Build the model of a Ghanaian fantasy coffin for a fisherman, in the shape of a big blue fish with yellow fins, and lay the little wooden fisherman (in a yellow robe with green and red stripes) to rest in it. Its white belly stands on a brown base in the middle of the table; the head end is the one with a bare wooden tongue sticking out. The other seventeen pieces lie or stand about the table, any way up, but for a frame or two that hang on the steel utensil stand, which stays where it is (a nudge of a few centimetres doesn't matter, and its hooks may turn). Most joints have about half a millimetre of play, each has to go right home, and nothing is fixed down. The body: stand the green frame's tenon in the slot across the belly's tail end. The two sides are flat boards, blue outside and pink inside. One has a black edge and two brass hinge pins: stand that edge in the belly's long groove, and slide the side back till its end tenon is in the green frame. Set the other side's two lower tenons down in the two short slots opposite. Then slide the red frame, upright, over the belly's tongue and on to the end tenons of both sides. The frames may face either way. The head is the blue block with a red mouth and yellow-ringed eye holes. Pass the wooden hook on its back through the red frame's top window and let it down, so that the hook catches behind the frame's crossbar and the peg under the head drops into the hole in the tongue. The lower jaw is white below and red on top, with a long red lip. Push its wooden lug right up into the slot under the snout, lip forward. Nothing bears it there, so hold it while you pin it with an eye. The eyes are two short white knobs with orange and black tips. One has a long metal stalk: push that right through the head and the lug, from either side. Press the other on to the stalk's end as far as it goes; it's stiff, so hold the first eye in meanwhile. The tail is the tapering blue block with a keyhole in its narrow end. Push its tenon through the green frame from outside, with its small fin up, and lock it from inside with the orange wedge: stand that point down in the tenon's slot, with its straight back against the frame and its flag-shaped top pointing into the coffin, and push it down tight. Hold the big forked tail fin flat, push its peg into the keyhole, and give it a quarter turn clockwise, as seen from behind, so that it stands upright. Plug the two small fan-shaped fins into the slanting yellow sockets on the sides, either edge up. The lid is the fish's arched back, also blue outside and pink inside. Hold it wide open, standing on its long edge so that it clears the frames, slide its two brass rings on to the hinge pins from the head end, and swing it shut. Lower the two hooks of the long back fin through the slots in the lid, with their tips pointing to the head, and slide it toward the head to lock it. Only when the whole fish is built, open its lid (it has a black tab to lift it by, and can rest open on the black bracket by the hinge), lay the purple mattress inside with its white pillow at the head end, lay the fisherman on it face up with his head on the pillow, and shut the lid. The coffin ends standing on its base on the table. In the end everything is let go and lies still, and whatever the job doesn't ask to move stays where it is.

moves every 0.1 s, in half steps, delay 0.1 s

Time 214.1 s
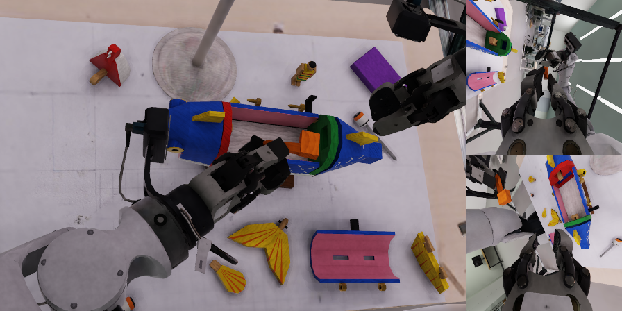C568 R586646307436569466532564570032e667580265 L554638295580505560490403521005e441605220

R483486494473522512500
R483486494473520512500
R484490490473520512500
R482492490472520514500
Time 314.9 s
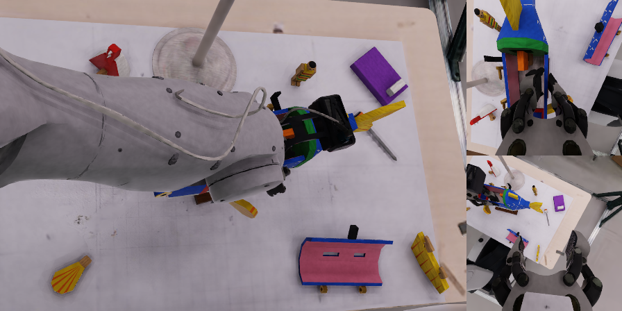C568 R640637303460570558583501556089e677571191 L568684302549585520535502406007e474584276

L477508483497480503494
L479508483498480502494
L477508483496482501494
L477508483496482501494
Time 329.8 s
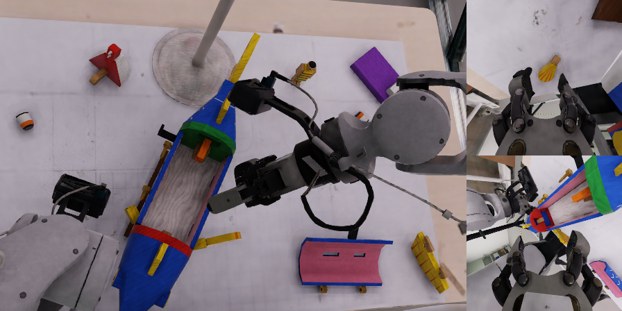C568 R542667285431569478557570543089e645573285 L497709263500600501596500472048e444608216

L501514496
L501516496
L501516496
L501512496
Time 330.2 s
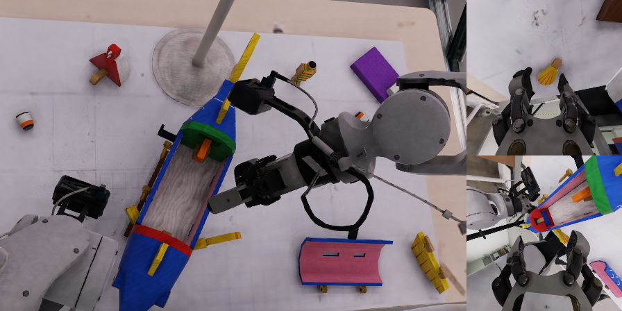C568 R542667285431569478557570543089e645573285 L497711263500600501596500472048e445609216

L501506496500502500460
L503502495500502500460
L504502493498500500464
L504502493498500500467
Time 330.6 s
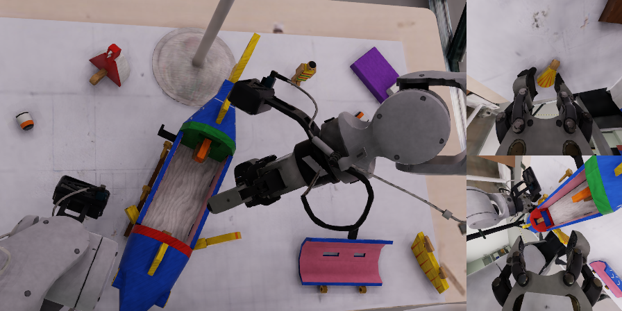C568 R542667285431569478557570543089e645573285 L497712263500600502596500471034e445609216

L504500493498500500467
L501502494498500500467
L501502494
L501502494
L501502494
L501502494
L501500494
L501500494
L501502494
L501502494
L501500494
L501500494
L501502494
L501502494
L501500494
L501486494
L501472494
L498466498500502498490
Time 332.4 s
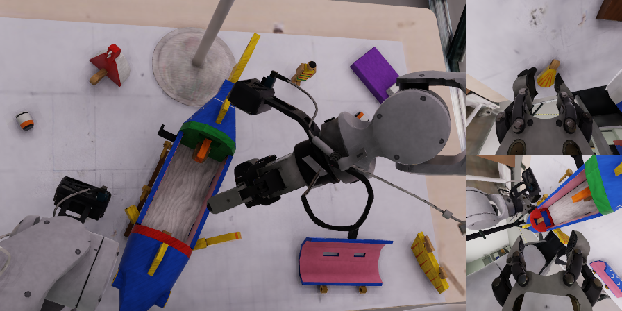C568 R542667285431569478557570543089e645573285 L497711262500600501596500471034e445609216

L496466499502504498490
L489468495507510497490
L486468491510516494490
L480464489514522491490
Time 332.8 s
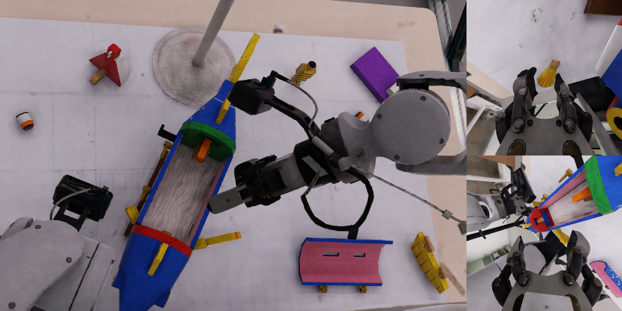C568 R542667285431569478557570543089e645573285 L497705262502600503595499468034e441605215

L478458489519526490490
L477458491519528490490
L479458493519528488490
L479462502523526487490
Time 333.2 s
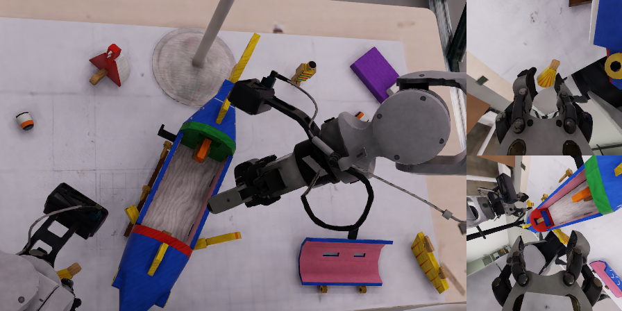C568 R542667285431569478557570543089e645573285 L493696260513598515585497448034e431592210

L481464502523526489490
L484468507523526489490
L487470512523526487490
L488476516525524487490
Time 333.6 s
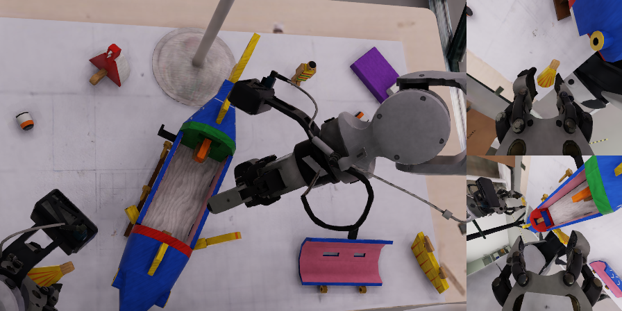C568 R542667285431569478557570543089e645573285 L491689262528592529573499432034e425580208

L488478518525524487490
L492482519527522488490
L493486523527520490490
L499490522527520490490
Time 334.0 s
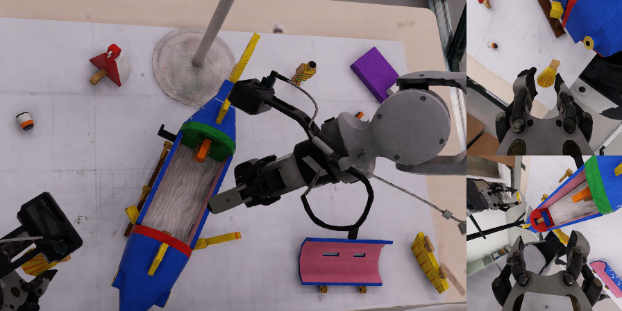C568 R542667285431569478557570543089e645573285 L490684267541582540563507422034e423573207

L500490529531518490490
L502494527531518490490
L506496530531518490490
L507498532533516491490
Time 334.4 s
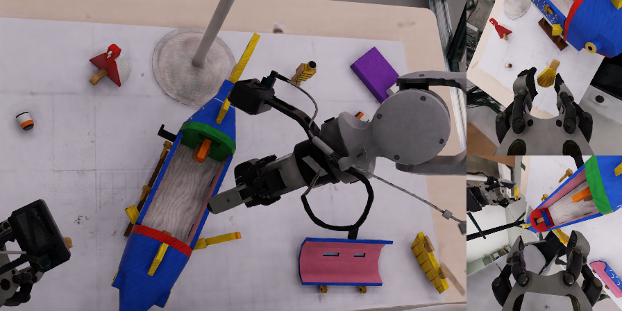C568 R542667285431569478557570543089e645573285 L490681273555566551550522416033e424575207

L508496537535514491490
L511500535534512493490
L513502536534512495490
L517504534535514498490
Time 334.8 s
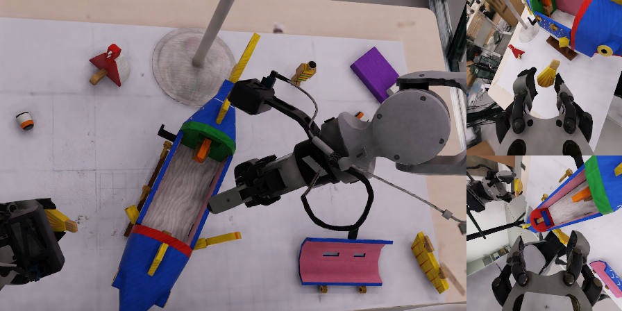C568 R542667285431569478557570543089e645573285 L493681280565549559543540419033e427584207

L517504536535512498490
L517504534535512498490
L517506533537512498490
L520508531537512500490
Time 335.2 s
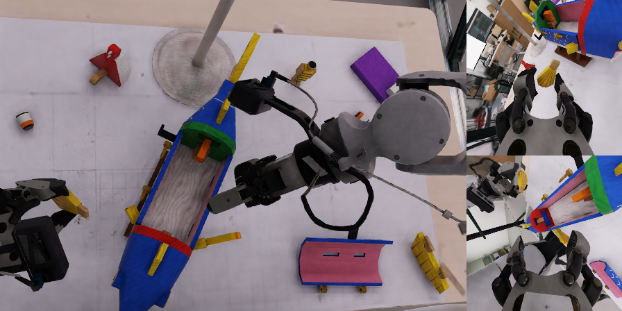C568 R542667285431569478557570543089e645573285 L496681286571533562537557427033e431593209

L520508531534510501490
L520508529536510502490
L523508528536512504490
L523510526536512506490
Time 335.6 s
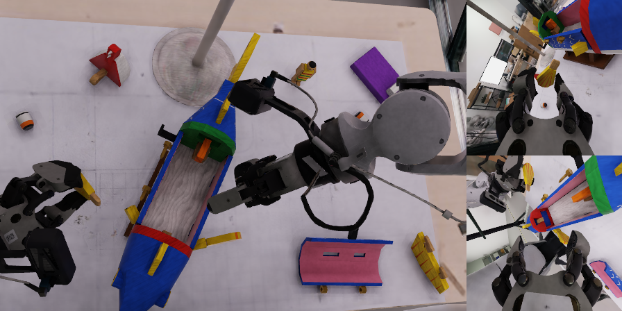C568 R542667285431569478557570543089e645573285 L501683293577514563531577445033e441605214

L523508526536512506490
L524512522536512506490
L522510519534510505490
L513506515520506504490
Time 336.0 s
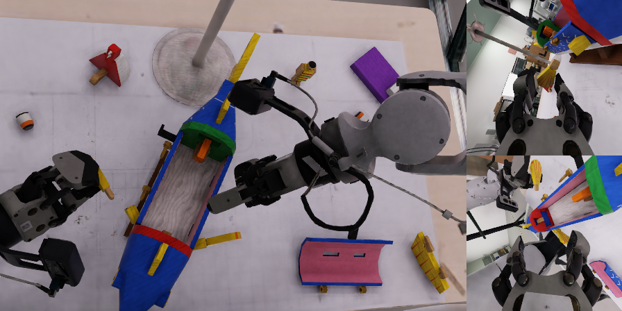C568 R542667285431569478557570543089e645573285 L506684296582502557523591464033e451613221

L510504512516504503490
L510504508520506504490
L510504508514504503490
L505502503506500501490
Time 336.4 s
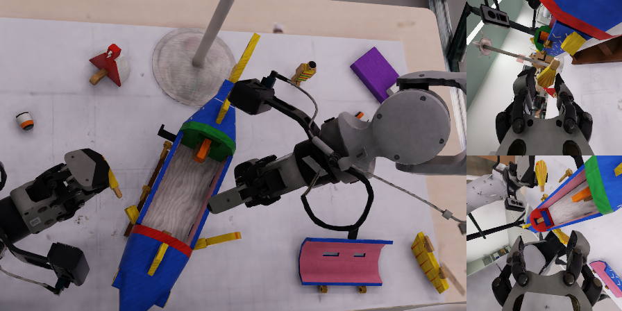C568 R542667285431569478557570543089e645573285 L508686297585497553519595475033e459617226

L505500495
L508502490
L509502488
L504502491
